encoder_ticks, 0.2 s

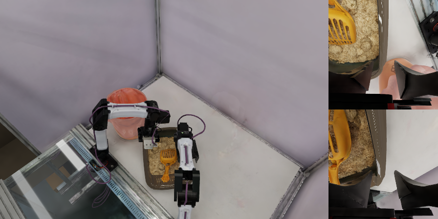R joints 42 111 92 -64 14 -10, 299 -101 104, 26 -10 -96, 74 -61 27, 57. L joints -33 100 85 -88 17 98, 217 150 134, -34 -13 -93, -75 63 19, 57. Camera -155 -346 1200, 44 42 -79, 69 -72 0
2524,3306,3092,1317,2207,1933,57,1676,3183,3015,1045,2239,3160,57

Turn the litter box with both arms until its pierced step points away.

2532,3308,3011,1427,2256,1915,57,1670,3243,2998,1049,2241,3130,58
